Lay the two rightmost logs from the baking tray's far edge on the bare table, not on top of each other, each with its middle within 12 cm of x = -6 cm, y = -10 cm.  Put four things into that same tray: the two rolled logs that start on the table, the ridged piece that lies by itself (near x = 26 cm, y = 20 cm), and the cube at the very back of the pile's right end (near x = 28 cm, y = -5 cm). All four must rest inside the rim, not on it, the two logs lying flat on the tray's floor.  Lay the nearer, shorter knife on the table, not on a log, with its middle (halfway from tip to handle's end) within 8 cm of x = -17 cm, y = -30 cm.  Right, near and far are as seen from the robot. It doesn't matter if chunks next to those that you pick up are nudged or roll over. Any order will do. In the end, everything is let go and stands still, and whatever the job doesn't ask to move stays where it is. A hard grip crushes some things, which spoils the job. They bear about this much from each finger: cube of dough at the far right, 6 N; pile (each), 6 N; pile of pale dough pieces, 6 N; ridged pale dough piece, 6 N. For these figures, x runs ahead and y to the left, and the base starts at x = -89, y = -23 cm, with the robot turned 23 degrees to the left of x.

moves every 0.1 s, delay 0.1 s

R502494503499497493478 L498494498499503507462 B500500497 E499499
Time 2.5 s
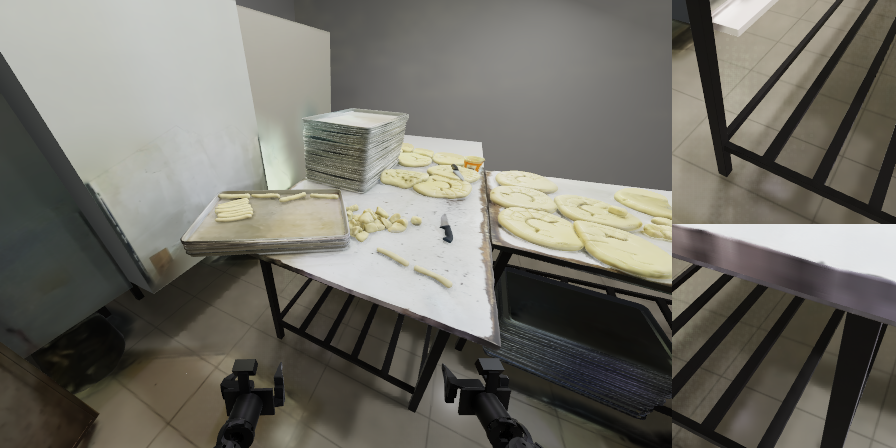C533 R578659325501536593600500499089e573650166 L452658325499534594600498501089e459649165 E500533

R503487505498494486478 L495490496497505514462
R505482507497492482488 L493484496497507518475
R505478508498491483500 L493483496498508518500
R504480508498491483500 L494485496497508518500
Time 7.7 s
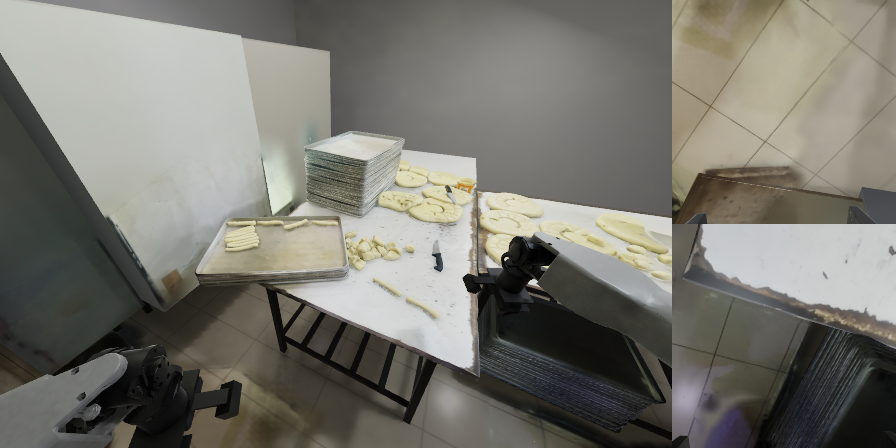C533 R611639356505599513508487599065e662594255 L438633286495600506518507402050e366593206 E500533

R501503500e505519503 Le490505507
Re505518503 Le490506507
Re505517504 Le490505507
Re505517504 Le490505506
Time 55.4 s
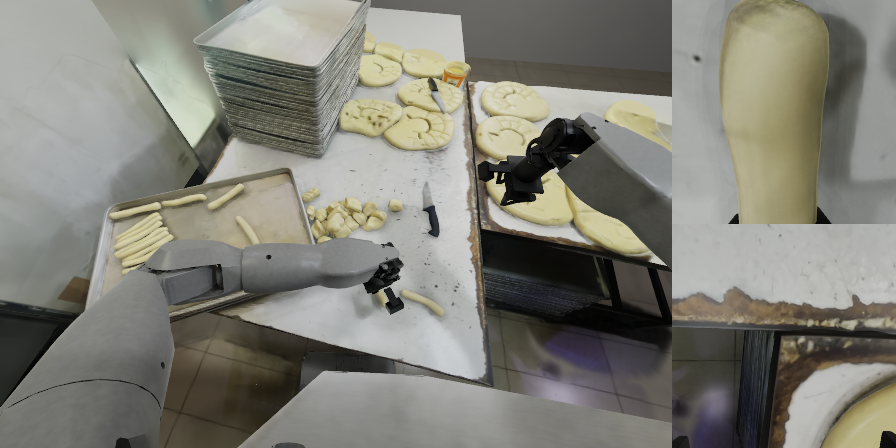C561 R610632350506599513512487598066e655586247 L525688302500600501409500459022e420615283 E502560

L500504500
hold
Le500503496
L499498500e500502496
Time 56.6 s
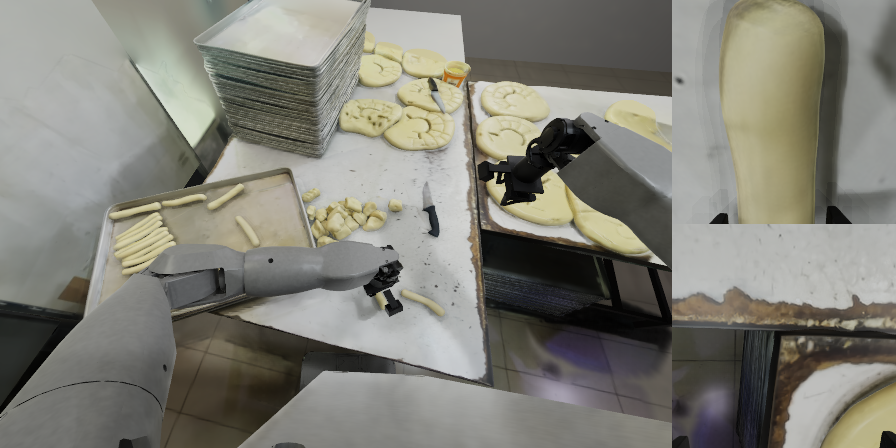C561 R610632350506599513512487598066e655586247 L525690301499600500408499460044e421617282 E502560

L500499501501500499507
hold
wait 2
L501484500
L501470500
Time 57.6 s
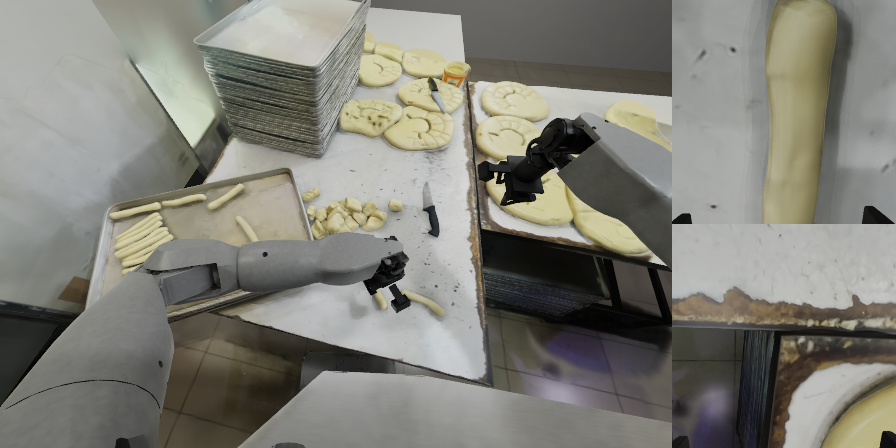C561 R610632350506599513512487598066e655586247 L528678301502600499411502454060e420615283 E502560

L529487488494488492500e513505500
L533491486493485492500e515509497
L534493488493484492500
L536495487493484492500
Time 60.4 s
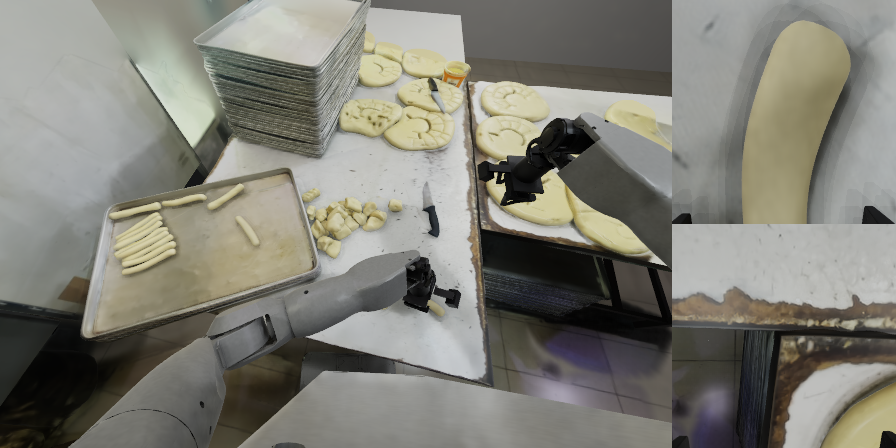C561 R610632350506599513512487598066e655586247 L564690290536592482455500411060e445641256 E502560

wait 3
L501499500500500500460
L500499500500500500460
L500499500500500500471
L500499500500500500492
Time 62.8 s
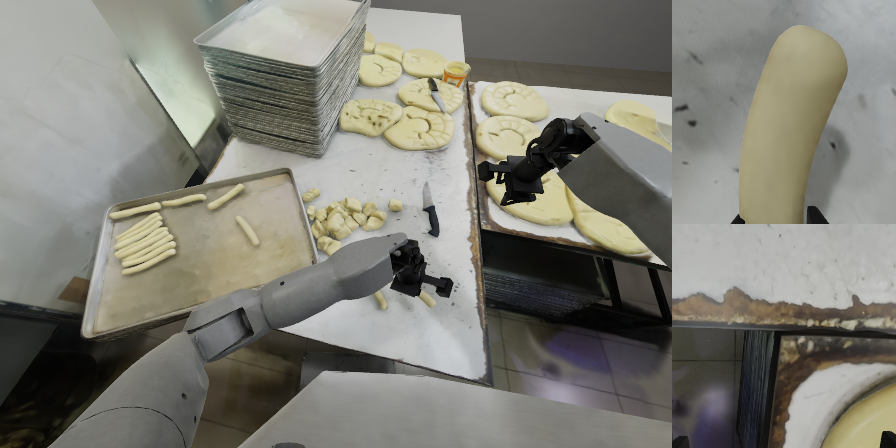C561 R610632350506599513512487598066e655586247 L551673293535592481451500413021e434637260 E502560

L472494510
L473495509500501501500
L471492508500503500500
L465490508500504500500
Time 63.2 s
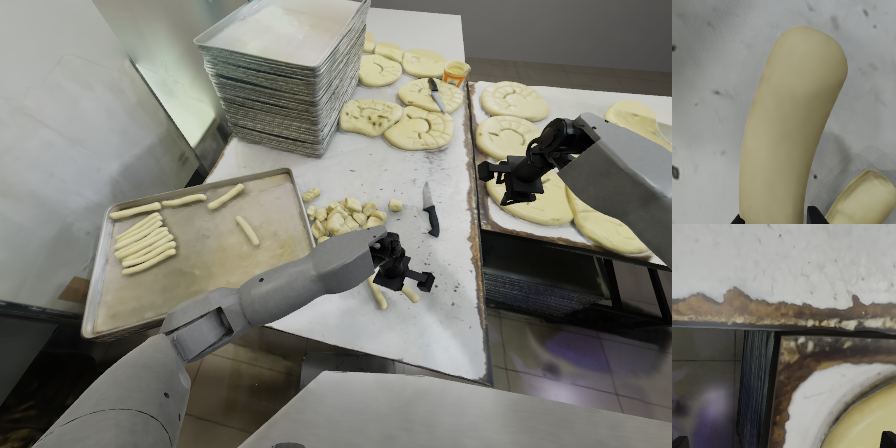C561 R610632350506599513512487598066e655586247 L540671296534592479449499414021e424634260 E502560

L472494511
L473494510e474484506
L471492508500502500500e471481506
L463490511501504500500
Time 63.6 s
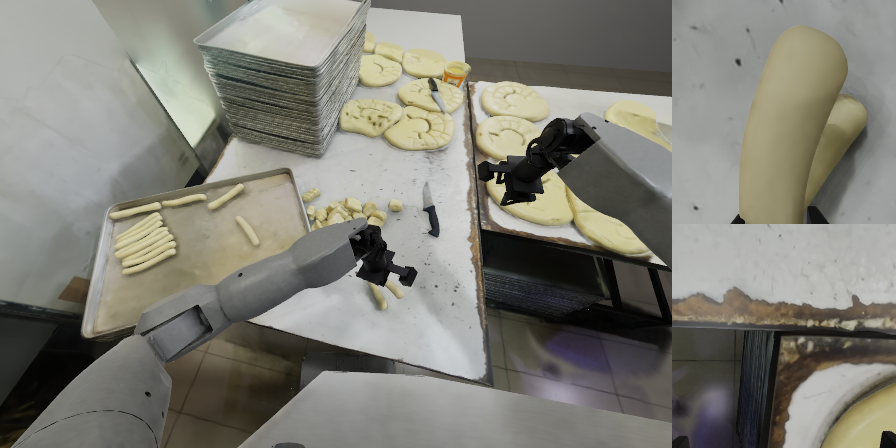C561 R610632350506599513512487598066e655586247 L529669298534591477446499416021e415630260 E502560

L471494513
L473494510
L471492507500502500500
L465492506500504500500e470478501
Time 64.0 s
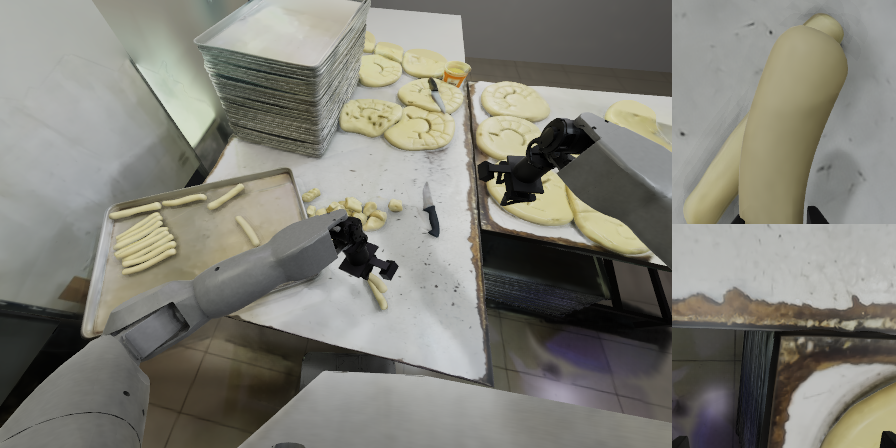C561 R610632350506599513512487598066e655586247 L517667302533592478444500417021e406625261 E502560

L471495509e475480504
L471494512501501501500
L470492511501502500500
L465493509500503500500
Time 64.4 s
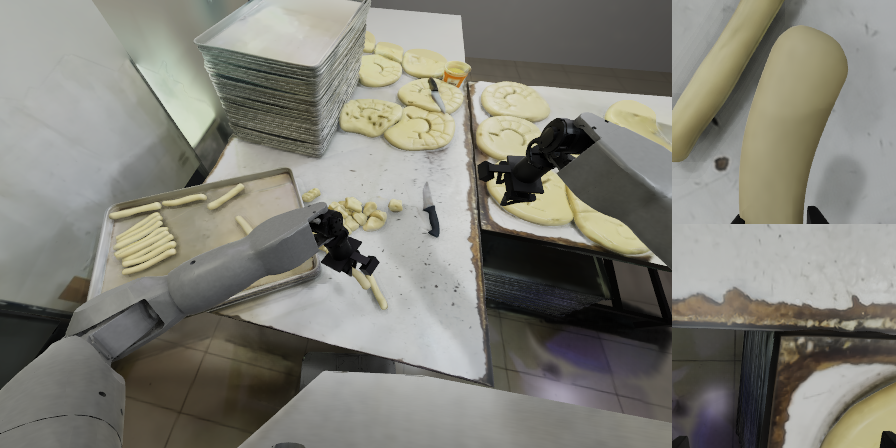C561 R610632350506599513512487598066e655586247 L506665305532592476441500419021e397619260 E502560

L472496509
L472498507
L470497507500502500500e479480498
L463497510500503500500e475476497
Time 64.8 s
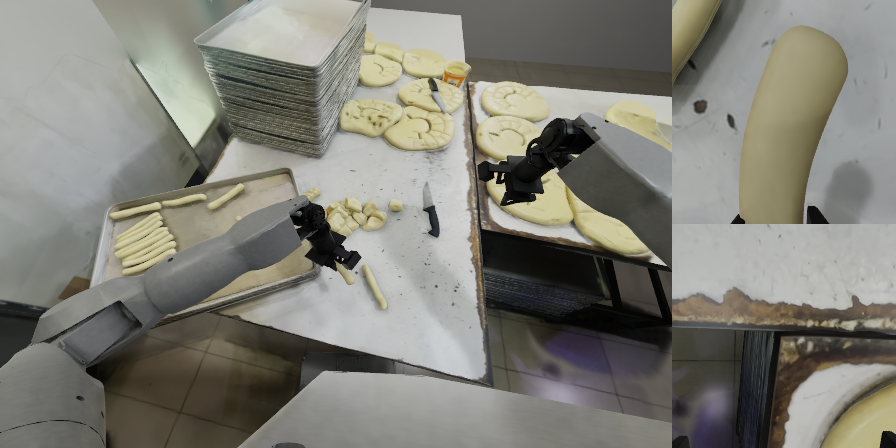C561 R610632350506599513512487598066e655586247 L495664308532592475438500421021e390614258 E502560

L469497512
L472497512501501501500
L470497509
L463497510500502500500
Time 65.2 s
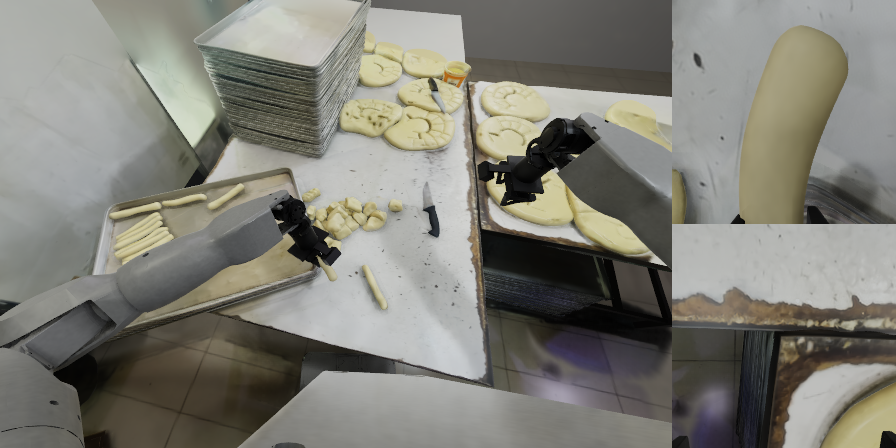C561 R610632350506599513512487598066e655586247 L483663311530592474435500424021e383607257 E502560

L471498509
L471500509500501501500
L470499508499502500500
L464498510499502500500e484480496
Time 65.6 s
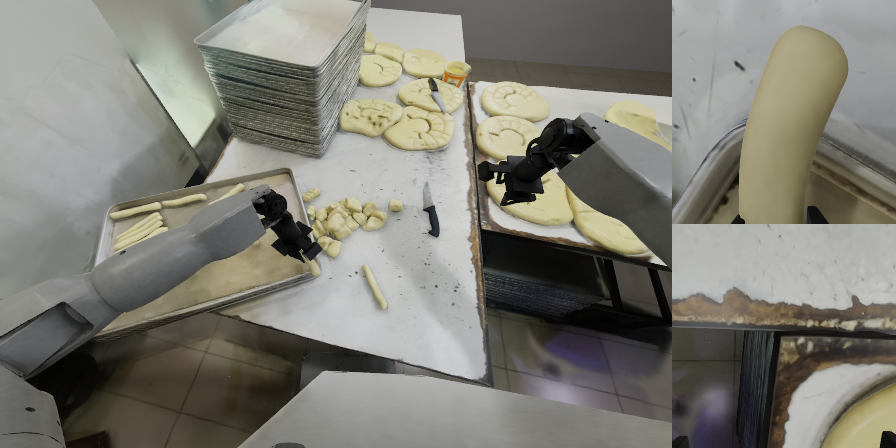C561 R610632350506599513512487598066e655586247 L472663314530592473433500426021e377602254 E502560

L470499509e487482498
L470497511501501502500
L469497510501503500500
L464497511
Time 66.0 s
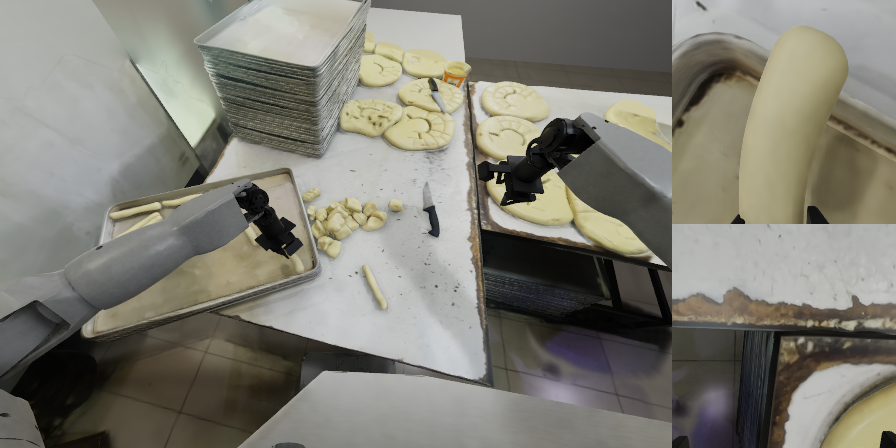C561 R610632350506599513512487598066e655586247 L460663317529592472431500428021e373597253 E502560

L471499509
L471498510500501501500
L469497509
L465496511500502500500
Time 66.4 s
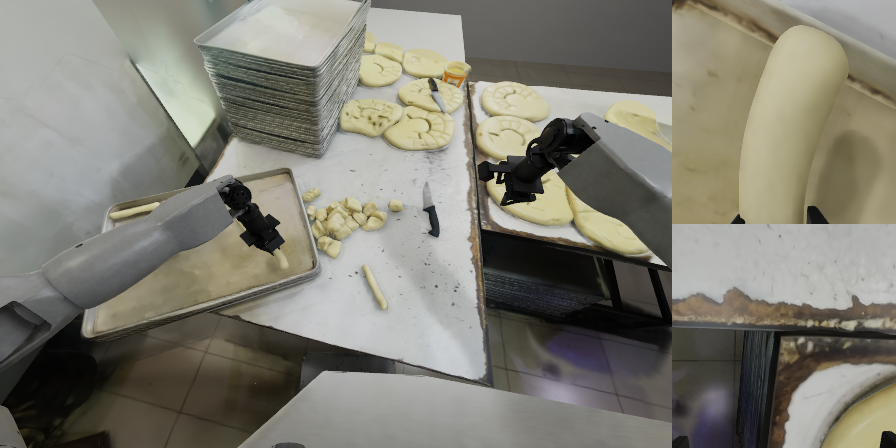C561 R610632350506599513512487598066e655586247 L449663320528591471429500430021e370593251 E502560

L471497510
L471497509501501501500
L469497509500503500500
L464496510
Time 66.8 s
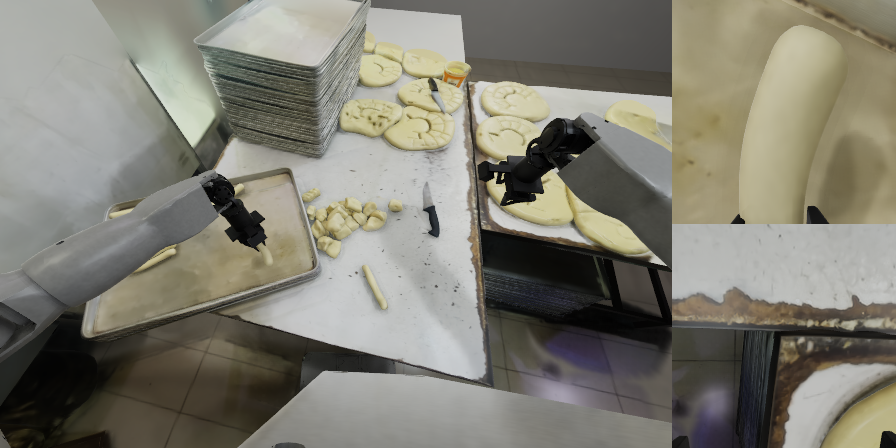C561 R610632350506599513512487598066e655586247 L438663323527591470426500432021e367590249 E502560

L471497510500500501500e494486500
L472497510501501500500e494486501
L469496512501503500500
L464496514
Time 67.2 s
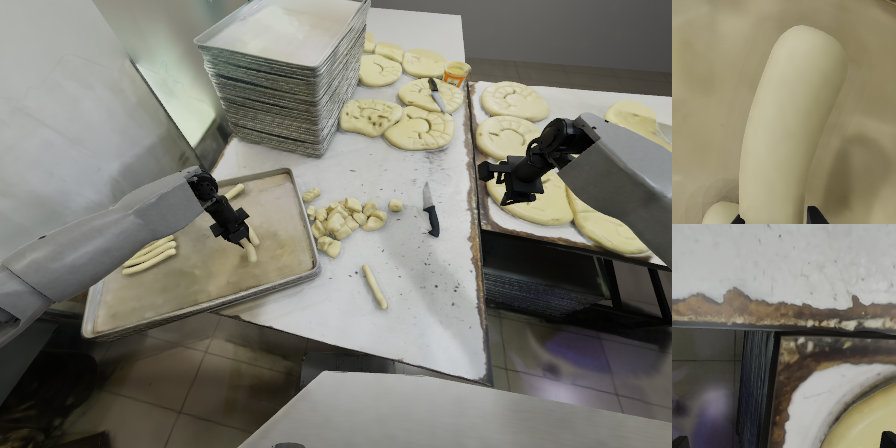C561 R610632350506599513512487598066e655586247 L426663326526591469424499435021e365586249 E502560

L473497509
L474501508500501500500
L472505509
L477505508500501500500
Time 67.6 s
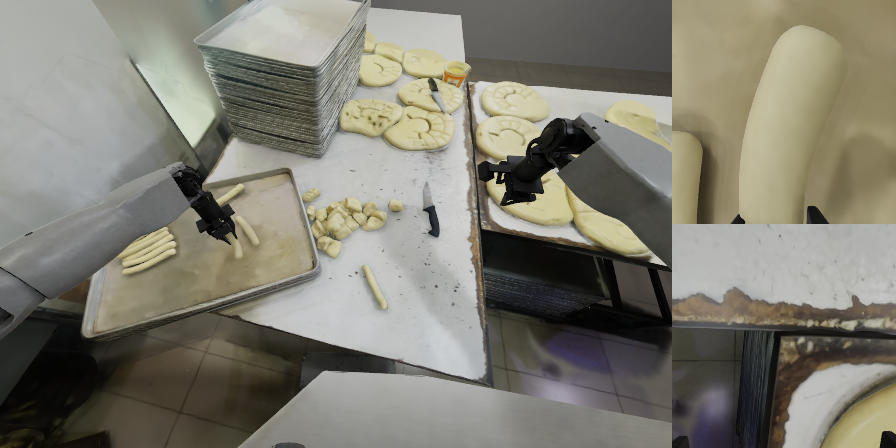C561 R610632350506599513512487598066e655586247 L414664329526591468423500437021e365584249 E502560

L482510506
L487513505500502500500
L490513505e502499506
L495512502e502498505
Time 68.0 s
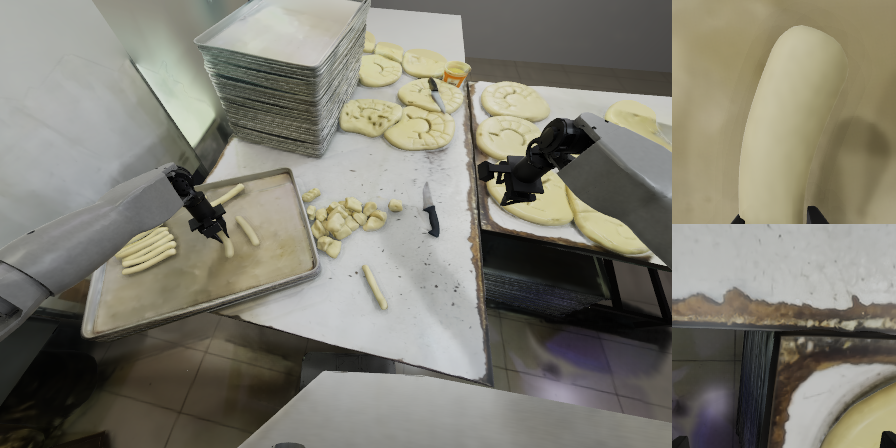C561 R610632350506599513512487598066e655586247 L407668331525591468422499438021e365585250 E502560

L498508504
L499506505
L500506503
L501507501
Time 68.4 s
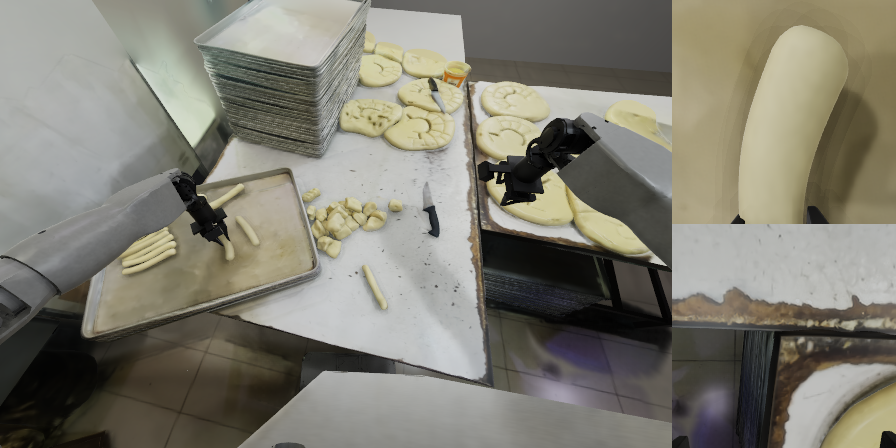C561 R610632350506599513512487598066e655586247 L406673331524591467421499438021e366586251 E502560

L501507500
L500507500
L500508499
L500505500
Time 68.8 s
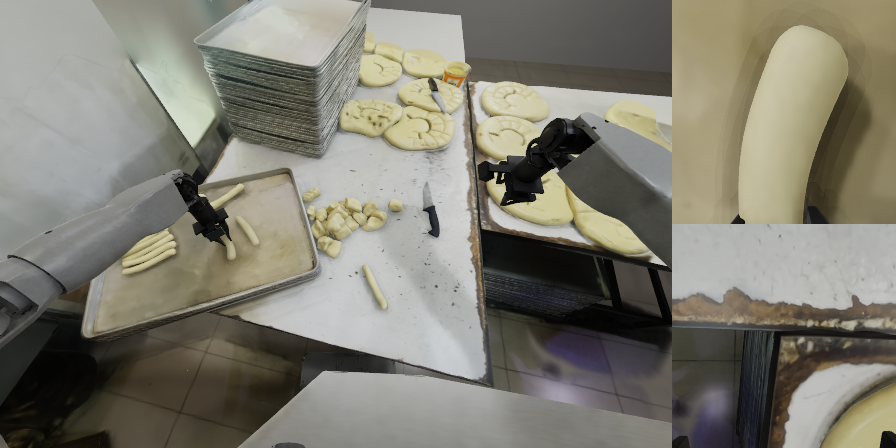C561 R610632350506599513512487598066e655586247 L406675332525592468422500438021e367587252 E502560

hold
hold
hold
hold
L499499500500500500530
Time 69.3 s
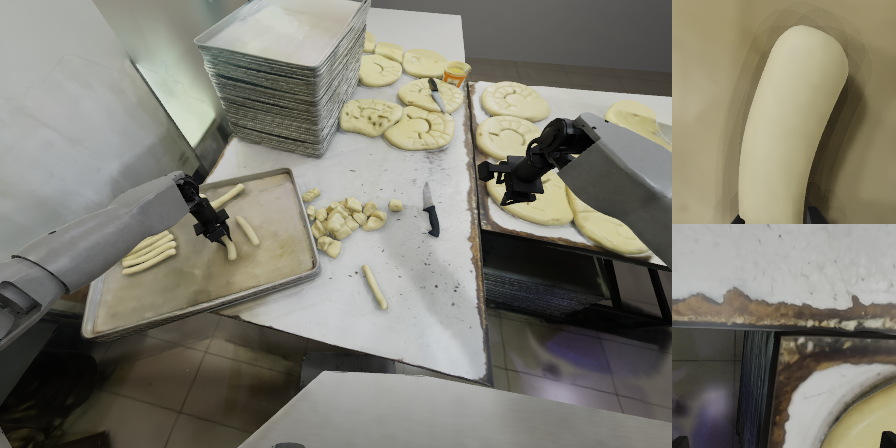C561 R610632350506599513512487598066e655586247 L406676333525592468422500438021e367588252 E502560

L500499499500500500530
L500499499500500500519
hold
hold
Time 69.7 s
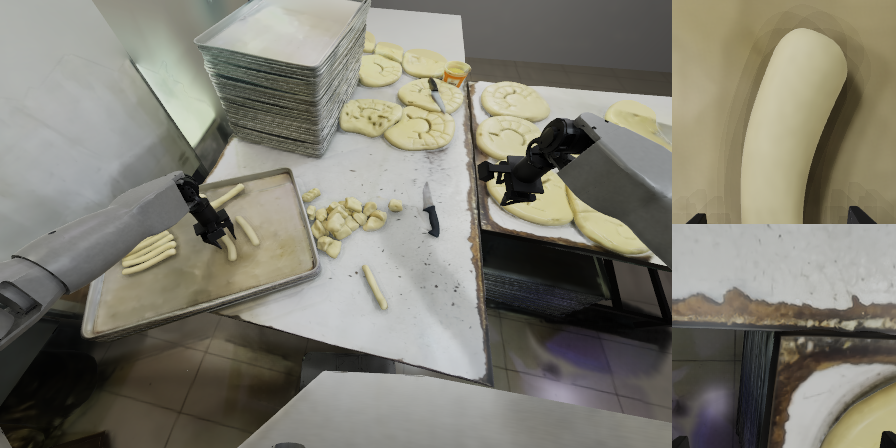C561 R610632350506599513512487598066e655586247 L406676333525592468422500438050e367588252 E502560

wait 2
L500484500
L500468501500499500500
L497464504501495502500
L493465512503491503500
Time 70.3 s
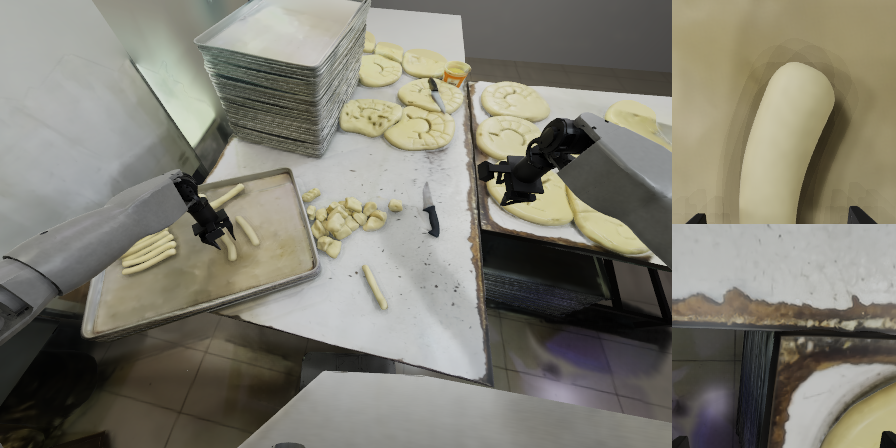C561 R610632350506599513512487598066e655586247 L407671331525591467422499437050e366586251 E502560

L492472514503487504500
L492479514502484505500
L492485515502483505500
L493487517502482504500
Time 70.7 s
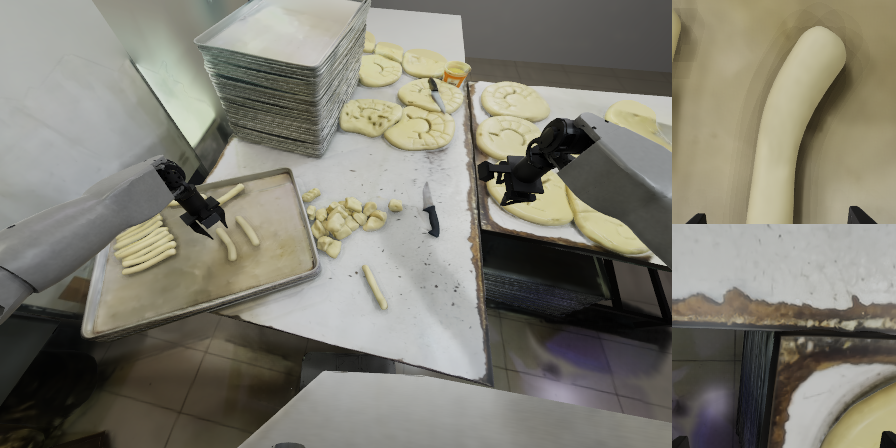C561 R610632350506599513512487598066e655586247 L404662336525594475436496423050e363581249 E502560

L493488517503481503500
L492490518503481503500
L490491517502481503500
L492491517502480502500
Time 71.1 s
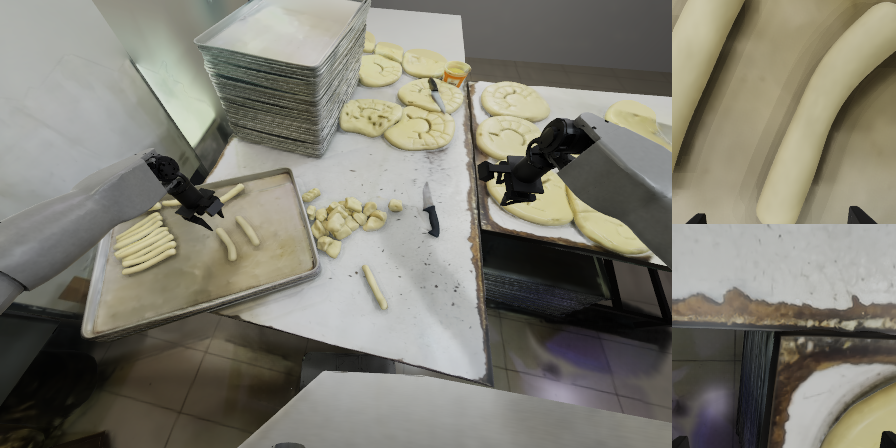C561 R610632350506599513512487598066e655586247 L401659342526595484459496409050e363580249 E502560

L492491517502480502500
L491491517502481501500
L490492517502481501500
L490491517502480501500
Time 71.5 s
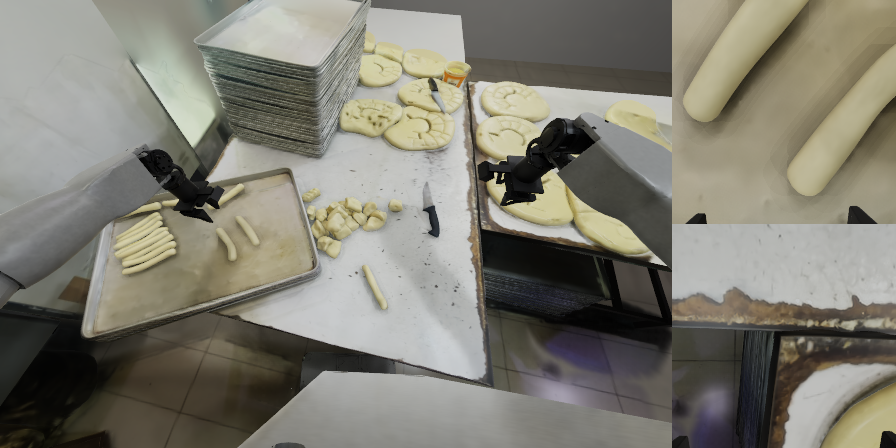C561 R610632350506599513512487598066e655586247 L399657349526596494486498401050e363579249 E502560

L491491516502480500500
L491492516502480499500
L490492516502480499500
L490494514501481498500
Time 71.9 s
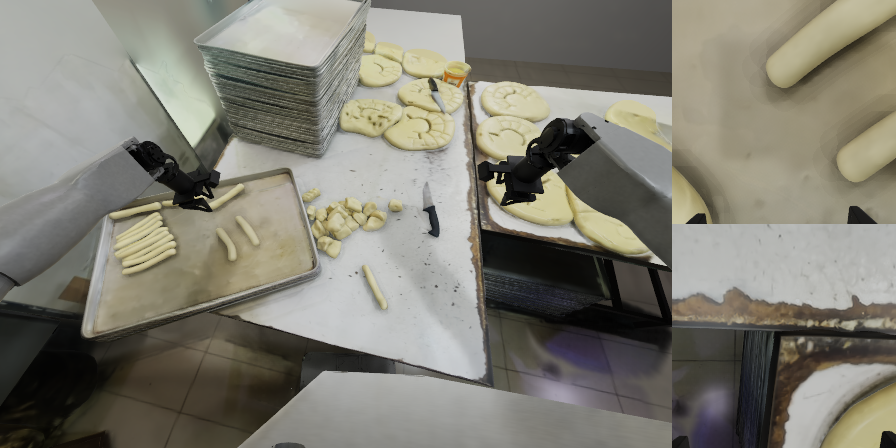C561 R610632350506599513512487598066e655586247 L396653357527596506515502401050e362579249 E502560

L491494514501481498500
L491494515502480498500
L492494515502481497500
L492495514501481496500
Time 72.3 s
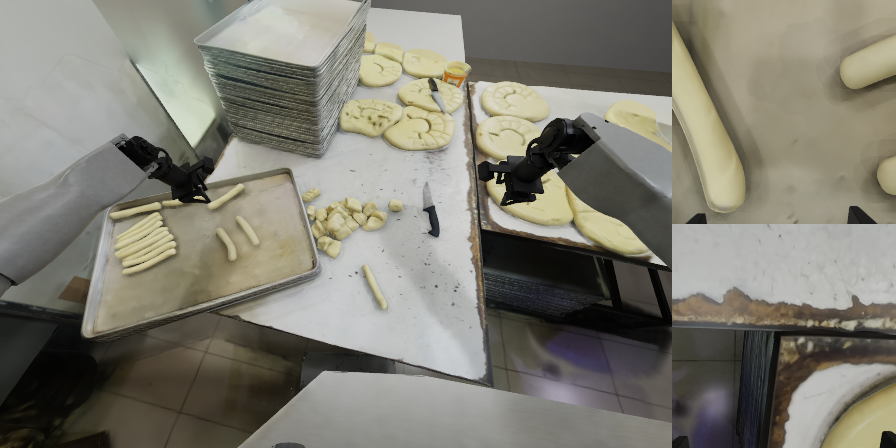C561 R610632350506599513512487598066e655586247 L392650363527595516542504409050e362579249 E502560

L492496513501482496500
L495496511501486496500
L497498508500489497500
L498500504500494498500
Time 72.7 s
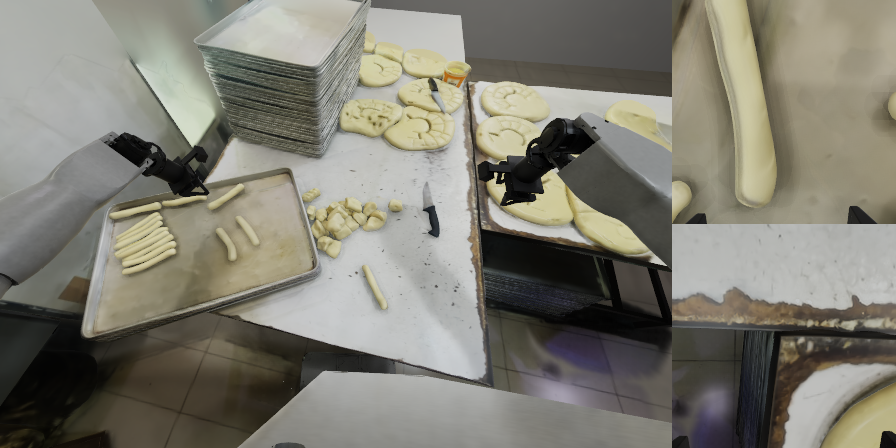C561 R610632350506599513512487598066e655586247 L389648368527593525562503421050e363580248 E502560

L499499504500495498500
L498498505500493498500
L497497507500492497500
L497497507500492497500
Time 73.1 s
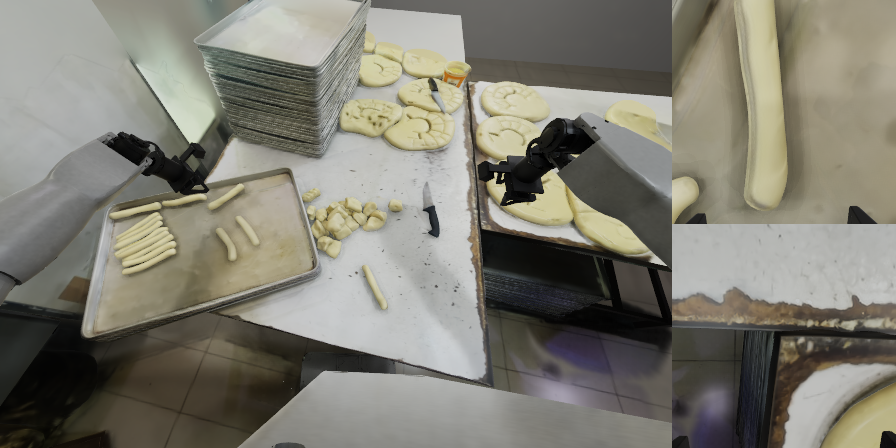C561 R610632350506599513512487598066e655586247 L388648370527592528569501428050e363581249 E502560

L497498506501492498500
L499499503500496499500
hold
L502498500
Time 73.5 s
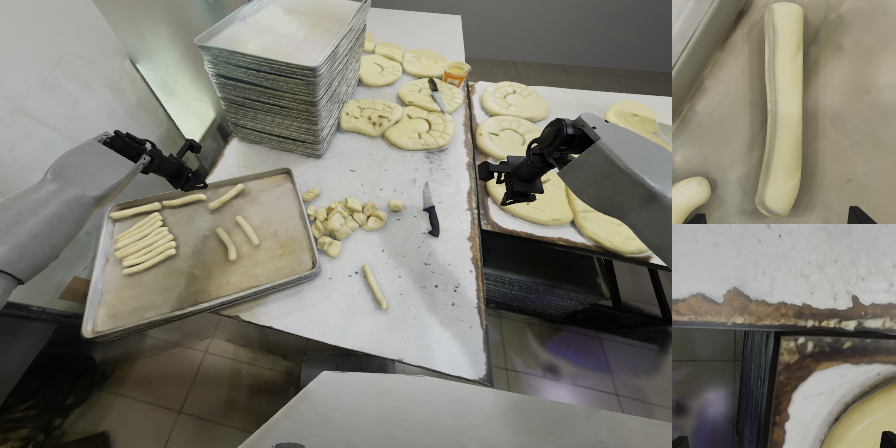C561 R610632350506599513512487598066e655586247 L387647373527591531575500434050e364582249 E502560

hold
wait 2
L505513504
L509527507
L513534508
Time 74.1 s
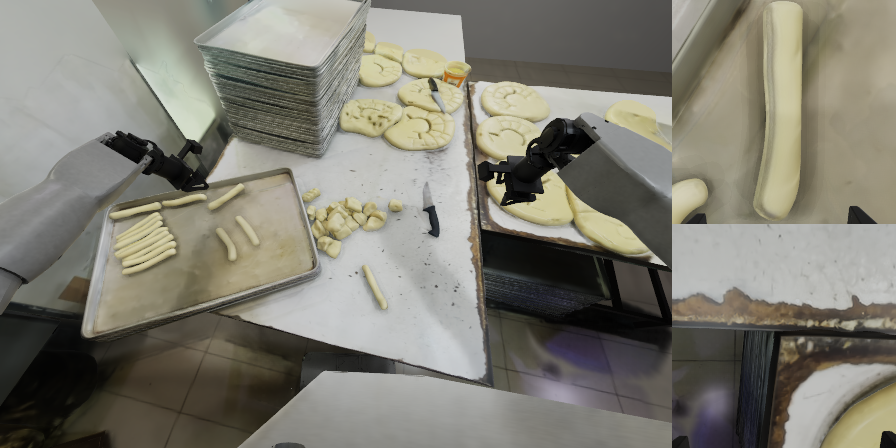C561 R610632350506599513512487598066e655586247 L387649373527591531575500434050e365584250 E502560

L517536507
L514534508
L510531508
L509525506
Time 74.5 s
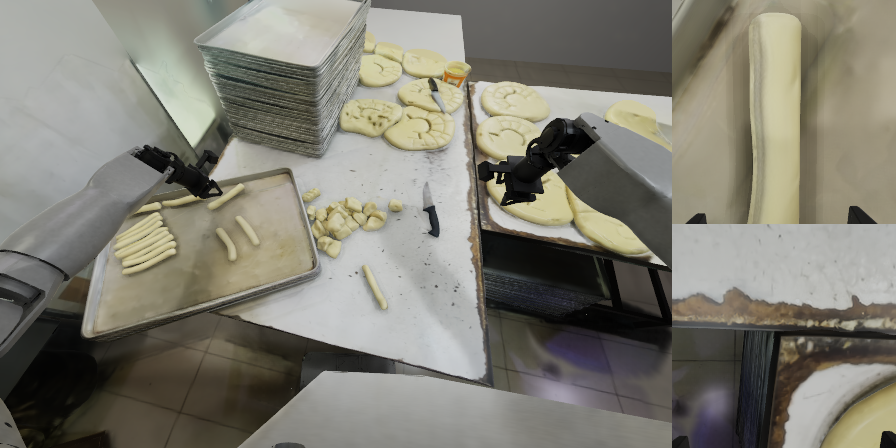C561 R610632350506599513512487598066e655586247 L392663377527591530575500434050e370591254 E502560

L508519506
L506515505
L504513505
L504511504
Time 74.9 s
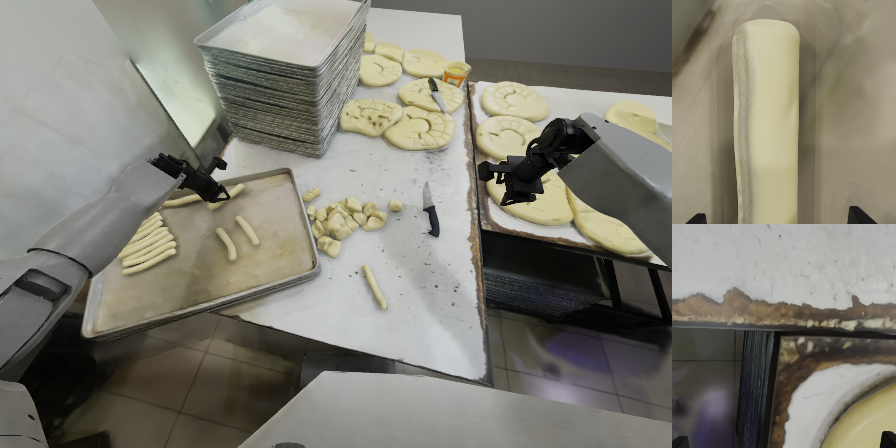C561 R610632350506599513512487598066e655586247 L395671379527592530575499434050e374595257 E502560

L504508504
L503507503
L502506503
L502505504
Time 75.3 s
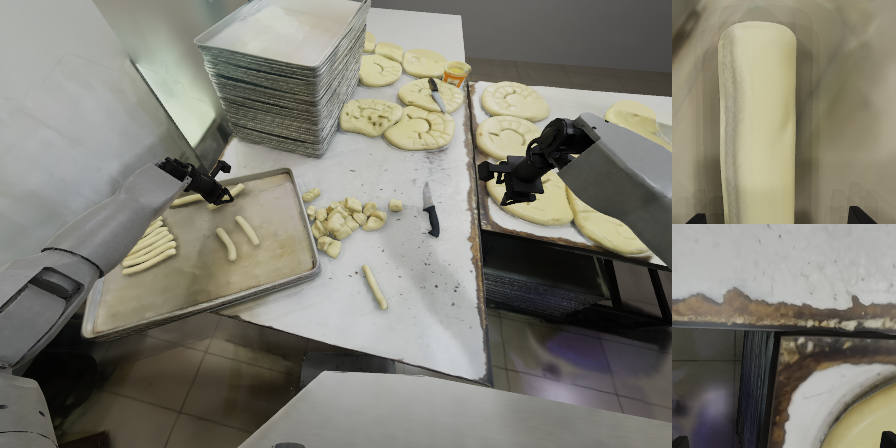C561 R610632350506599513512487598066e655586247 L396675379527592529575499434050e376597258 E502560

L503505504
L503503503
L501500502
hold
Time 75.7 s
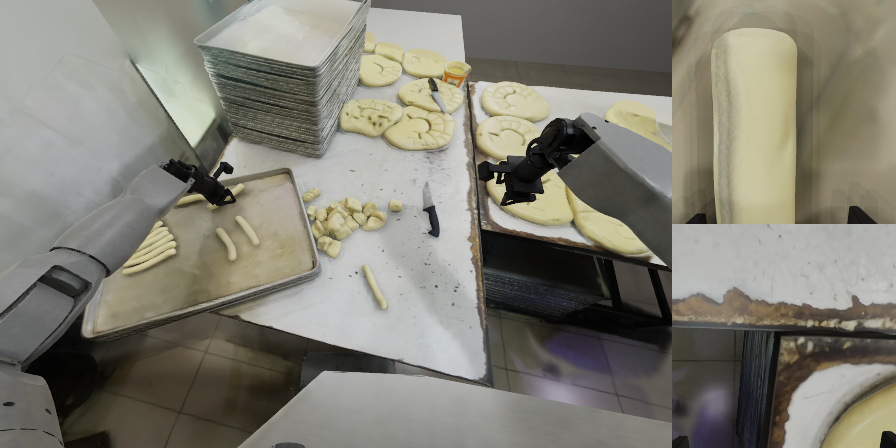C561 R610632350506599513512487598066e655586247 L397677380527592529575499434050e377599259 E502560

L499498501
L499498501
L499498501
L500498501
hold
L500499501501500500467
L500499500500500500467
L500500499500500500481
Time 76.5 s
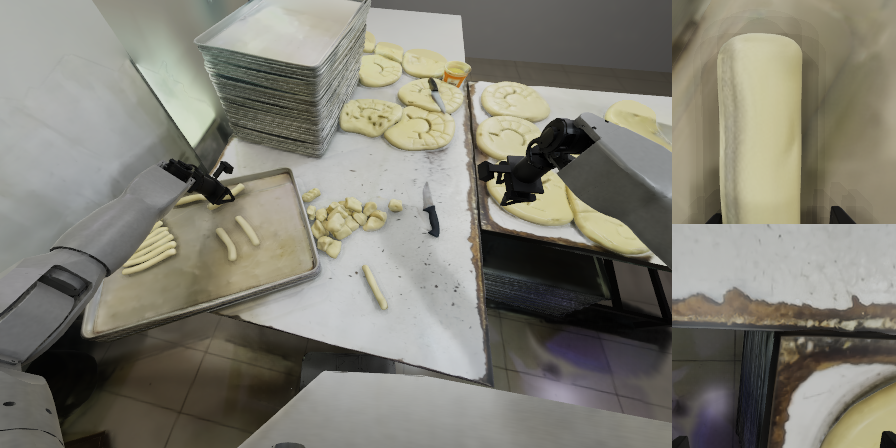C561 R610632350506599513512487598066e655586247 L396677381527591531575500434031e377599259 E502560

L501499499500500499494
L500500500500500500494
L500500500500500500494
L500499500500500500504
L500499500
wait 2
L500485499500500500507
L500471499
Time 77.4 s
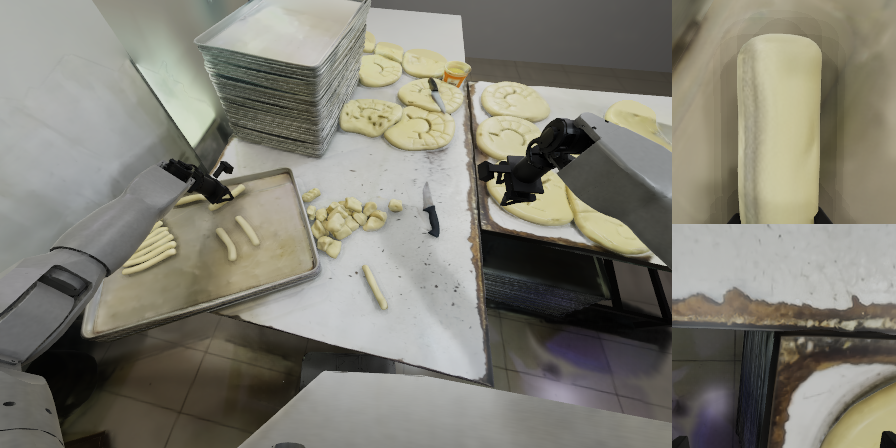C561 R610632350506599513512487598066e655586247 L397677380527591530575500434023e377598259 E502560

L506466497500503501500
L508465498501504502500
L518472494501508502500
L525480489500510503500
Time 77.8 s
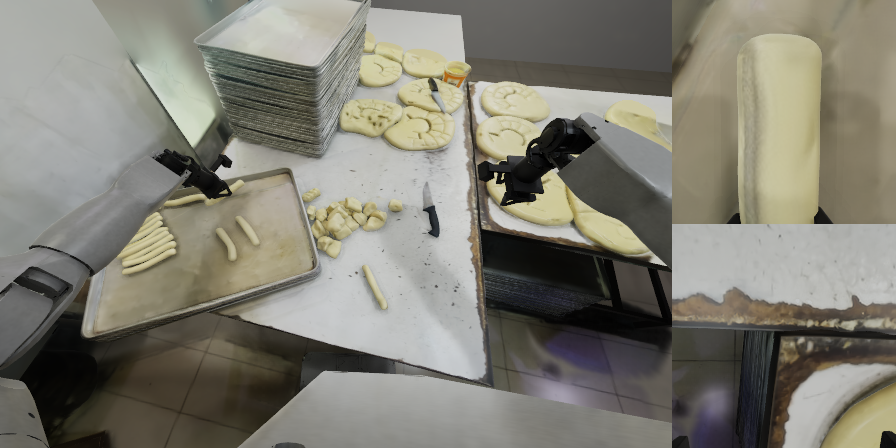C561 R610632350506599513512487598066e655586247 L400666379527592529572501430024e374594257 E502560

L530487486499511504500
L534491485499512504500
L533492487500512503500
L532492487500512503500
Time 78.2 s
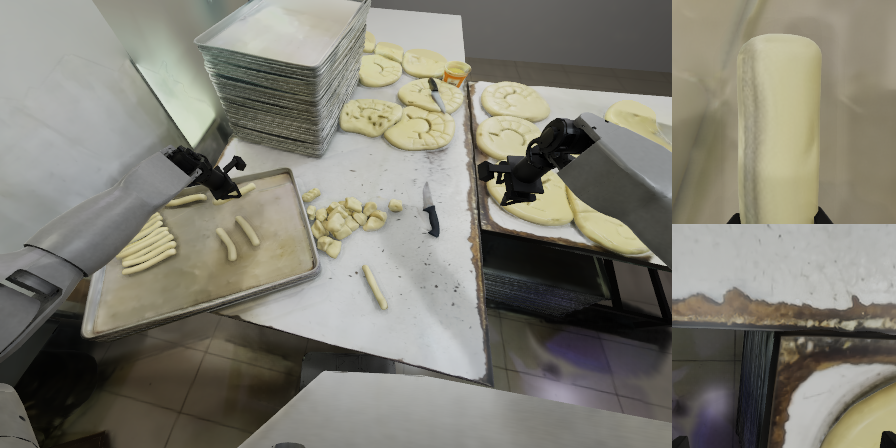C561 R610632350506599513512487598066e655586247 L412663373526594523560503420024e372592257 E502560

L531493486499513504500
L533493487499513503500
L535491488500513502500
L535493487500513503500
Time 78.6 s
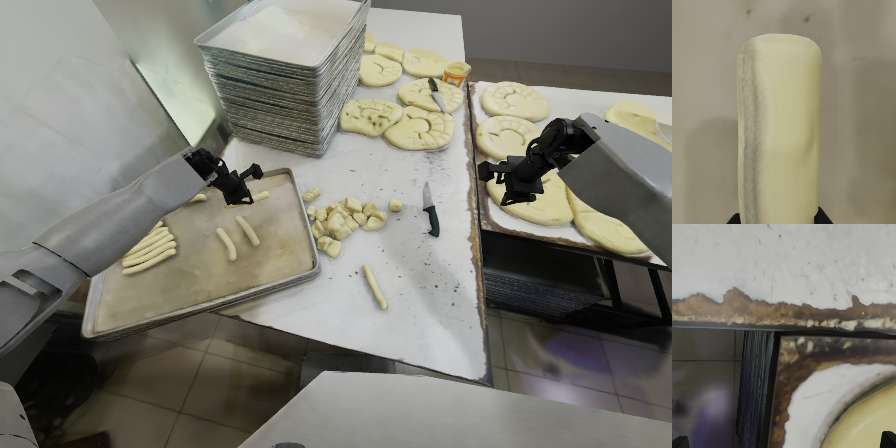C561 R610632350506599513512487598066e655586247 L424663366525596516545503411024e372591258 E502560

L537493487500513502500
L538493488500513502500
L537493486500514502500
L536493487500514501500
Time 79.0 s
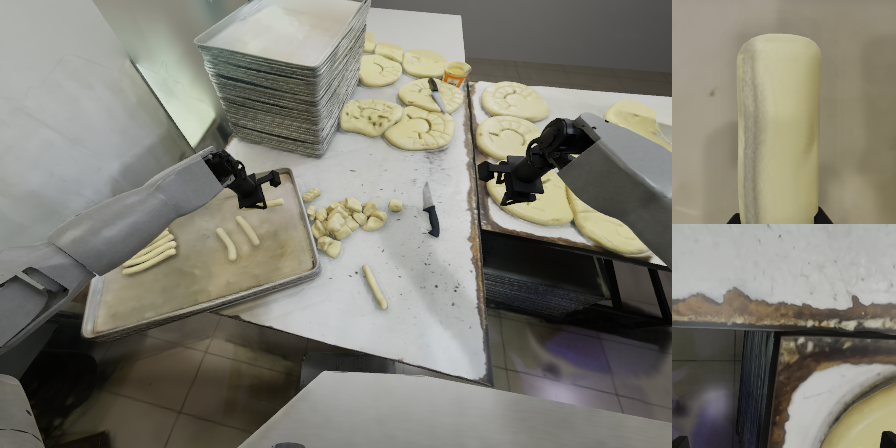C561 R610632350506599513512487598066e655586247 L437662360523597510528504404024e373591261 E502560

L536493487499513501500
L536494487500513501500
L537493487500513501500
L537495486499514500500
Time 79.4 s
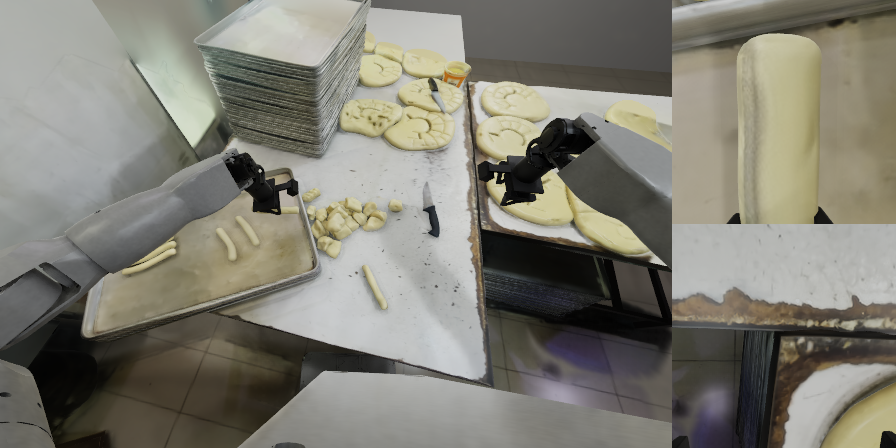C561 R610632350506599513512487598066e655586247 L450661354523597505511502401024e376591264 E502560

L537496487499514500500
L537496487500513500500
L538496487500513500500e515509512
L538497486499514500500e517510512
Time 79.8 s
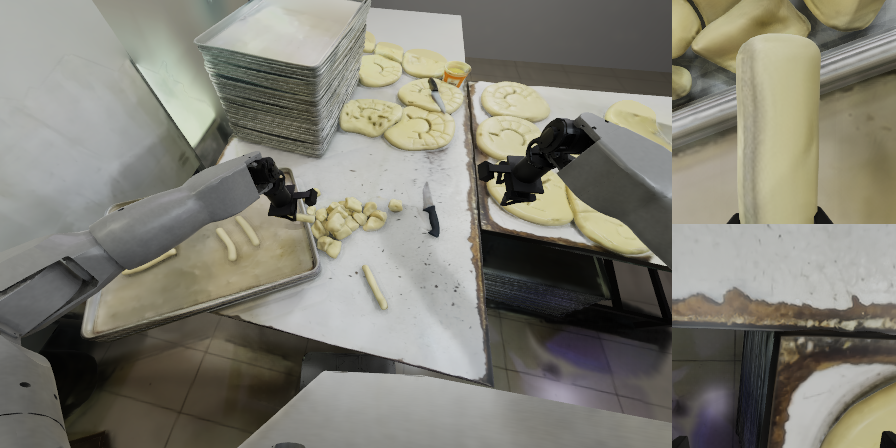C561 R610632350506599513512487598066e655586247 L463661348522598499492500400024e380593269 E502560

L538500484498514500500
L538499483498514499500
L537499484499514499500
L536498486499513499500
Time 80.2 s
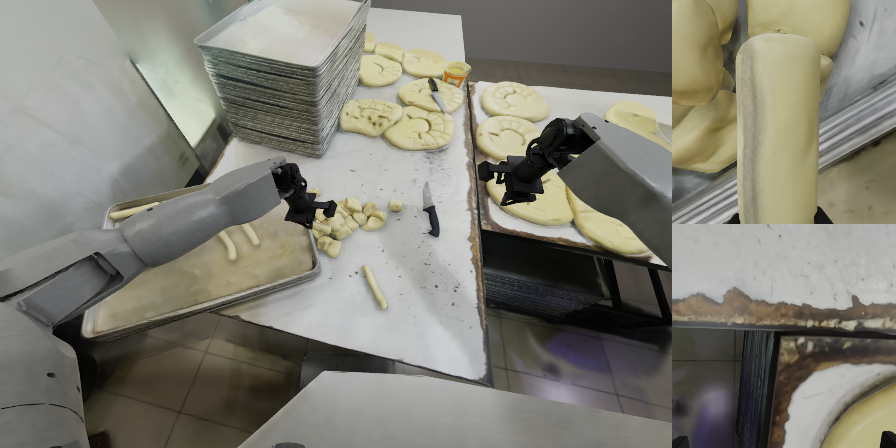C561 R610632350506599513512487598066e655586247 L477663341521597491473497404024e386597274 E502560

L537498487499513499500
L538499486499514499500
L537499486499514499500
L537501485499513498500
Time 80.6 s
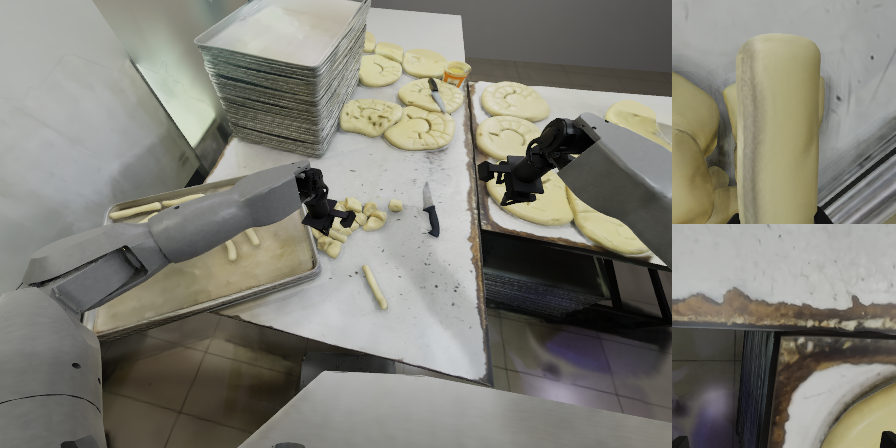C561 R610632350506599513512487598066e655586247 L490663336520597486456496410024e394599279 E502560

L537501486499513498500
L536501486499513498500
L536502486498513498500
L536503486498513498500
